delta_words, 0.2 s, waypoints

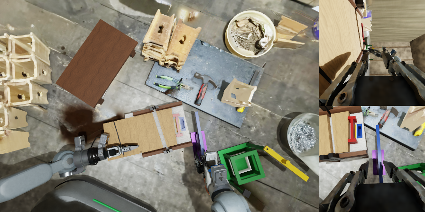R 184 847 -126, -6 91 41, 99 0 15, 45. L -99 805 -95, 98 0 20, 0 -100 0, 35. Camera 1003, 0 100 9, 100 0 0

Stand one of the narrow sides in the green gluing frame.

R left 54 up 17 away 37 ccw 2 open 26 L right 0 tipaway 0 open 1
